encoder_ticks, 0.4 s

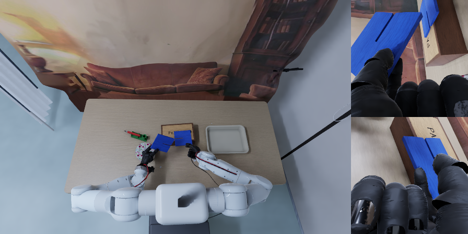R joints -72 -41 32 -117 99 6 -58, 409 -69 116, 87 49 0, 0 0 100, 25, tips 8 -132 188, 6 -165 191, -6 -135 119, 4 -134 105, 26 -135 103. L joints 70 -24 -8 -118 -36 -24 58, 369 132 192, 50 -74 44, 82 26 -50, 6, tips 25 144 185, 23 161 180, -2 143 106, 14 142 90, 39 133 86. Camera -103 27 1410, 50 -2 -87, -4 -100 0
1226,1580,2415,716,3171,2122,1387,25,8,-132,188,6,-165,191,-6,-135,119,4,-134,105,26,-135,103,2849,1774,1960,708,1638,1778,2702,6,25,144,185,23,161,180,-2,143,106,14,142,90,39,133,86

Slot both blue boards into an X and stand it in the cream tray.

1205,1563,2399,745,3143,2092,1401,24,8,-132,188,6,-165,191,-6,-136,119,4,-134,105,26,-135,103,2849,1774,1960,708,1638,1778,2702,0,24,144,185,23,161,181,-2,143,106,14,142,90,39,133,86
